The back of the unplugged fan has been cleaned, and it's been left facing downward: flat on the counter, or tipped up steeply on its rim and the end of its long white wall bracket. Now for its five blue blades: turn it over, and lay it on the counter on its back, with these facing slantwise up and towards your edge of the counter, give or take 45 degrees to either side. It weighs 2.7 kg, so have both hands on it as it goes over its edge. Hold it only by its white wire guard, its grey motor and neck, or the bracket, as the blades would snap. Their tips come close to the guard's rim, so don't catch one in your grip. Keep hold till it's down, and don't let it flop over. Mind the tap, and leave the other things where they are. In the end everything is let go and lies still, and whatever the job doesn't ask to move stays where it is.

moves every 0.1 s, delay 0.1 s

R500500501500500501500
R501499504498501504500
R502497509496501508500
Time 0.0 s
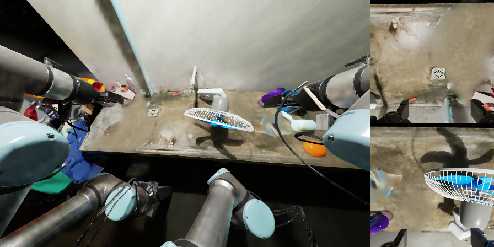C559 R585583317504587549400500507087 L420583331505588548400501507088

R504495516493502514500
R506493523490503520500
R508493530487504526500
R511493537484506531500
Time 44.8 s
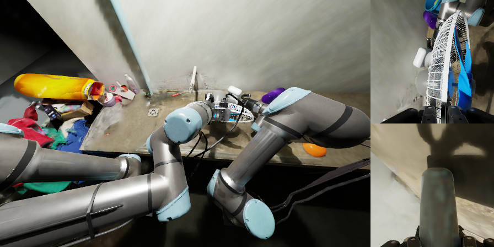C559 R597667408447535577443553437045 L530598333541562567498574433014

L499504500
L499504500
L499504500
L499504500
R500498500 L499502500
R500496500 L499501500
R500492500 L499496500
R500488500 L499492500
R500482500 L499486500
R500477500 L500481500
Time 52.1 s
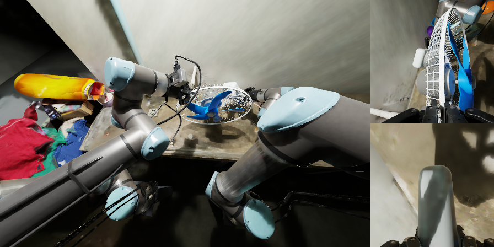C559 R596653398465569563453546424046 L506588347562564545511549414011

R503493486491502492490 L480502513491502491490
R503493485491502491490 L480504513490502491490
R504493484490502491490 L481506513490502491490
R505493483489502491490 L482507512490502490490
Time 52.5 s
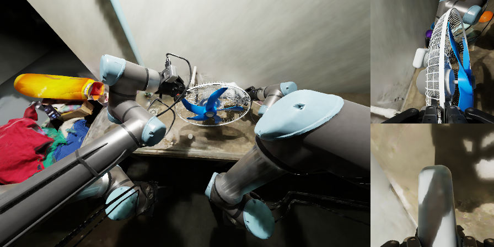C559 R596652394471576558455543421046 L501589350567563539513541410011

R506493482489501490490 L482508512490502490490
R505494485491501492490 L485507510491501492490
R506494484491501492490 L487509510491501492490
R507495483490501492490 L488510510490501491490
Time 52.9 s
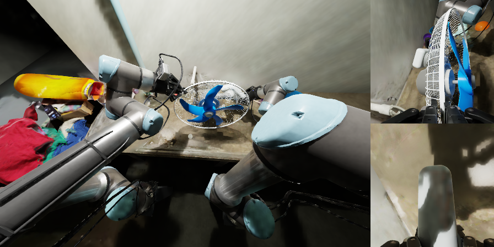C559 R597651391477583551457538418046 L497592353572561532514532406011

R509495481489501491490 L488513510489501491490
R509495480489501490490 L488514510489502490490
R510495479488501490490 L489516509488502490490
R511494479488501490490 L491517509488502490490
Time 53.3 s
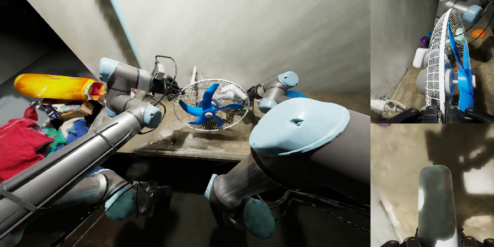C559 R599650386484589543459534415046 L495595355577559526515522404011

R512494478487501490490 L492518508487501489490
R513494479488501490490 L493518507488501490490
R513495479487501491490 L496519506488501490490
R514495479487501491490 L497520505488501490490
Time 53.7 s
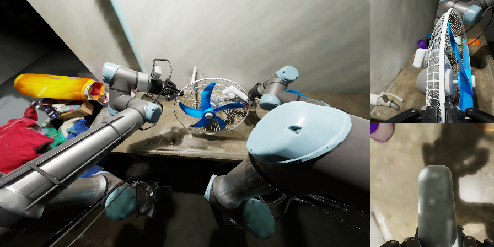C559 R602650381492594534460528413046 L493600357582555519515511402011

R515495479487501491490 L499521504487501490490
R516495479487501491490 L500521503487501490490
R512495483490501493490 L500516502490501493490
R513495484490501493490 L501516501490501493490
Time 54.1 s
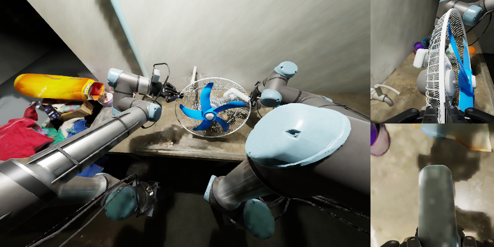C559 R605649376499597523461521410046 L493605358586550513515499401011

R514494484490501493490 L503516501490501493490
R515494483489500492490 L504518500489501493490
R517493482488500492490 L505519500488500492490
R513495486490500494490 L504516500490500493490
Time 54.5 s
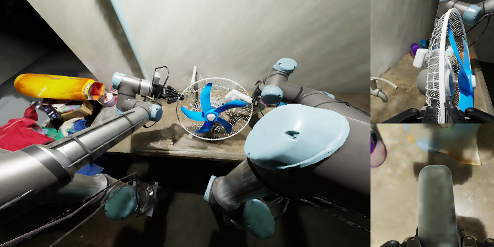C559 R609648373505599515462516409046 L494609358588546508514490402011

R514496486490500494490 L506516500490500493490
R515496486489500494490 L507516499489500493490
R517496486488500493490 L509518499488500493490
R518495485487500493490 L510519498487500493490
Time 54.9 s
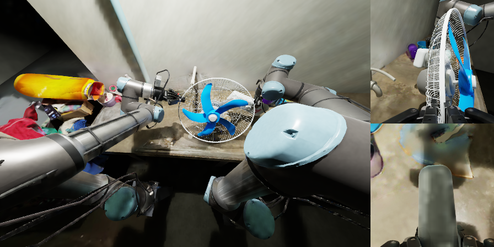C559 R612647369510599506462510408046 L495613358591542504513480403011

R514496488490500494490 L508515498490500494490
R515497489489499495490 L509515498490500494490
R515497490489499495490 L510516498489500494490
R517498491488499495490 L512517498488499494490
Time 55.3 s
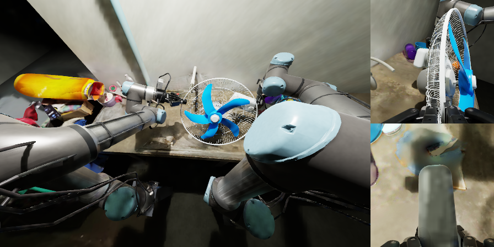C559 R616646366515599497463503407046 L497618358593537501512471405011

R518498491487499494490 L513518498487499494490
R516498492489499495490 L511515498489499495490
R515500494489498495490 L511516498489499495490
R515502497489498496490 L511516499489499495490
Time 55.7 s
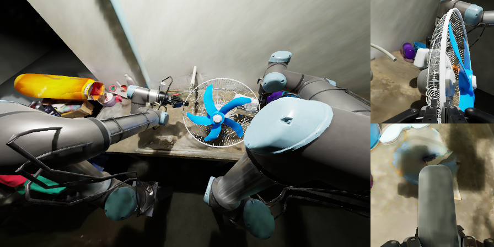C559 R620646364519597487463495407046 L500622358594533498512461409011

R515504498488498496490 L512518499488499495490
R515505500487497496490 L513519499488498495490
R515505500488498496490 L512517500489498496490
R513508503488497496490 L512518501489498496490
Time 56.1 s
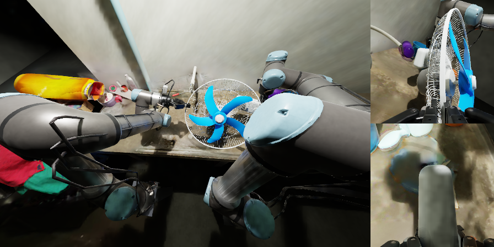C559 R624647364523595479464488407046 L503626358596529496511452413011

R512511506489497497490 L510518502489498497490
R510514508489496497490 L510519503489497497490
R510516510489496498490 L509520503490497497490
R509517511489496498490 L509521503490497498490
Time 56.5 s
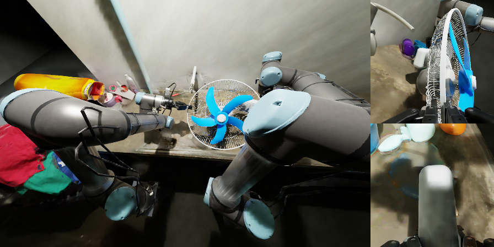C559 R627649366526592471466480408046 L506631358596527496512444418011

R508516510490497499490 L508518503491497498490
R506516510491497499490 L507517504492497498490
R505517511492497499490 L505517504493497499490
R504517512493497499490 L504517504493497499490
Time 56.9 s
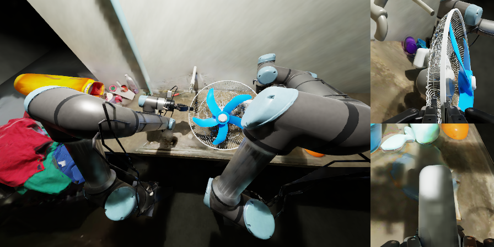C559 R629653369528589464468473409045 L508636359597525496513437423011

R503518512493496499490 L504517504494497499490
R503518512493496500490 L503516505494497499490
R503517511493497500490 L503516504495498499490
R502516510494497500490 L503514504495498500490
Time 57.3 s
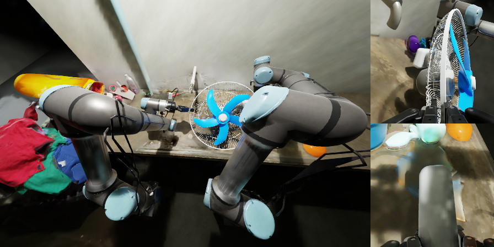C559 R629658372529587460471469410045 L509640360597524498515433427011

R502512507495498500490 L502510503496498500490
R502511506496498500490 L502509503497498500490
R501510506497498500490 L501509503497498500490
R501510506497498500490 L501509503
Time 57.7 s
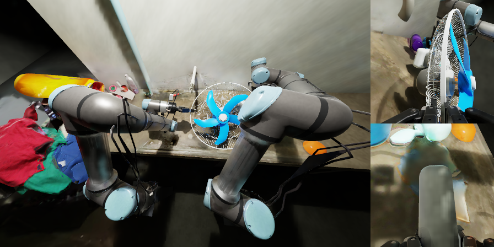C559 R630661374530585458472465410045 L510643361597524498516430430011

R501510506497498500490 L501509502
R501509505497498500490 L501508502498499500490
R501508504497498500490 L501507502
R501508504497498500490 L501507502498499499490
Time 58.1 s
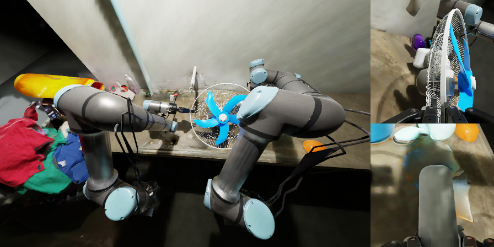C559 R630664376530585456473464411045 L510646362597524499517429431011

R501507503497498500490 L500506502
R500506503497498500490 L500505502
R500506502 L500505501499499500490
R500505502 L500504501
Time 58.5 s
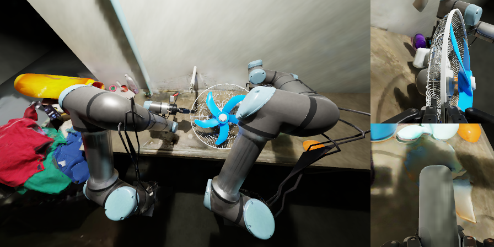C559 R630666377531584455474462411045 L510647362597524500517428433011

R500504502 L500503501499499500490
R500504501 L500503501
R500503501 L500503501
R500503501498499500490 L500503501
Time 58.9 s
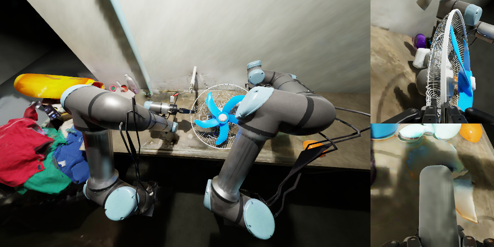C559 R630667378531584455475461411045 L510648362597524500518428433011

R501503501 L500503501499499500490
R501503501 L500502501
R501503500 L500502500
R501503500 L500502500
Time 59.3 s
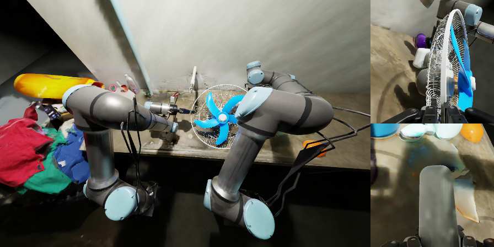C559 R630668379531583454475461411045 L510649363597524501518427434011

R500503500 L500503500
R500503500498499500490 L500503500499500499490
R500502501 L500503501
R500502501 L500502501
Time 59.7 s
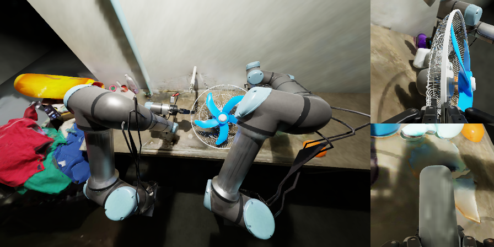C559 R630669379531583454476460411045 L511650363597524501519427434011

hold
hold
hold
hold
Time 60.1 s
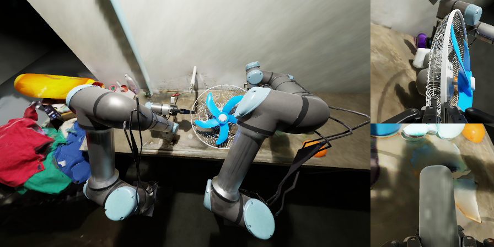C559 R630669380532583454476460412045 L511651363597524501518426435011

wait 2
R500500498
R500500498
R500500498
R500500498
R500500498
R500500498
R500500498
R500502497500500500490 L499501501
R501504496501501500490 L499503502502501501490
R501506495503502500490 L500505503503502501490
R502505495504503501490 L500506504504502502490
R502504496504503501490 L500506504504502501490
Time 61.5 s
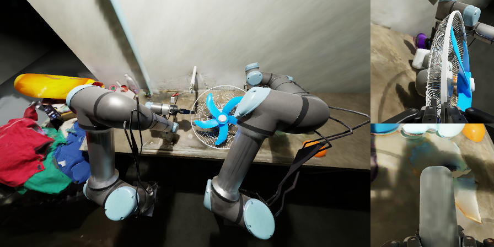C559 R630671379531583454476460412045 L511651363597524500518427434012

R501504496504503501490 L500506504503502501490
R501503498503502500490 L500506503502502501490
R501503499503502500490 L500505502
L500504501
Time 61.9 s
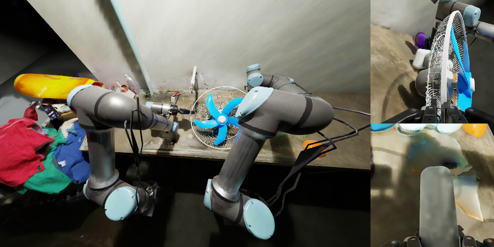C559 R630672378530584455474462411045 L511652364597524499517429431012

L500503501
R501499501501501500540 L500502500500500500540
R501498501501500500540 L501501500500500500540
R501498501501500500540 L500501500500500500540
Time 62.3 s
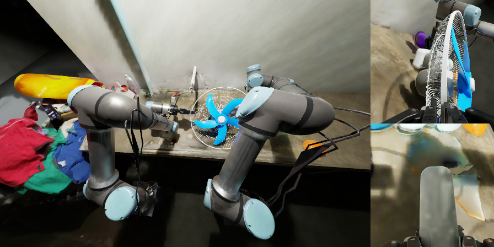C559 R630673377530585456474463411045 L511653364597525498517430431012

R501498501501500500540 L500500500500500500540
R500499500500500500540 L500501500500499500535
R500502499500500500525 L500501500500499500520
R499502499499500500509 L500501500500499500506
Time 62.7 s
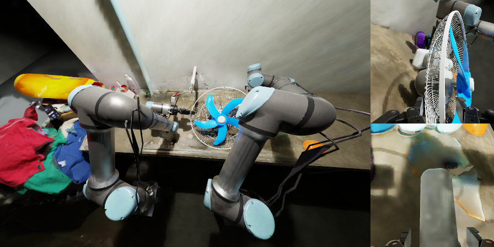C559 R631672378530585457473464411081 L511653364597525498517430431051

R499502499 L500501500500500500505
hold
hold
hold
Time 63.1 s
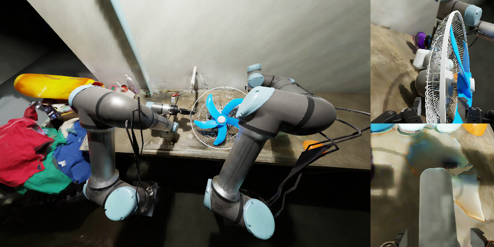C559 R631672378530585456473463411087 L511653364597525499517430431056

hold
hold
hold
hold
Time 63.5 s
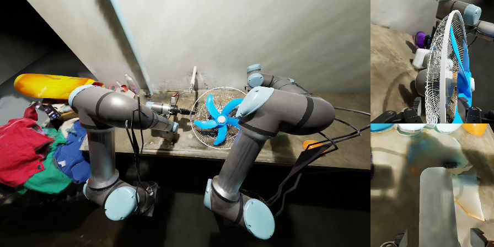C559 R631672378530585456473463411087 L511653364597525498517430431056

hold
R499494502 L494498501
R497489505 L488497500
R495485507 L483496500
R494482509 L480494500
R494484508 L482494500
R494485508 L483494500500500500532
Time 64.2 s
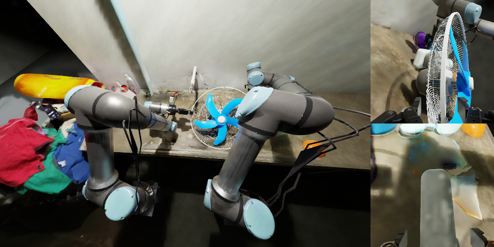C559 R630669379530585456473463411087 L507653364597525498517430431056

R494486507 L484494499500500500532
R495487507 L484494499500500500532
R495487507 L485495499500500500532
R495488506 L486495499500500500519
